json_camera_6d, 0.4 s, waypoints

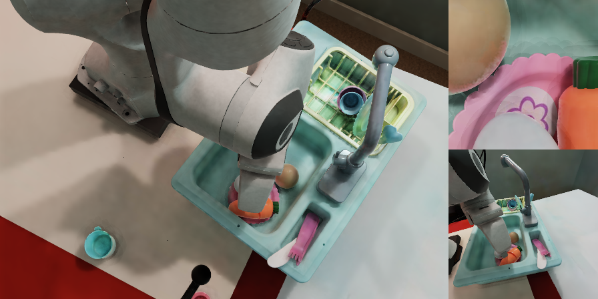R 43 56 765, -14 71 69, -12 68 -72, 53. Camera 828, 0 -28 -96
{"arm": {"position": [0.043, 0.056, 0.765], "rotation": [0.983, 0.185, 0.011, -0.121, 0.683, -0.720], "gripper": 0.053}}

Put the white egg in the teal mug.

{"arm": {"position": [0.044, 0.055, 0.766], "rotation": [0.984, 0.180, 0.009, -0.118, 0.683, -0.720], "gripper": 0.045}}
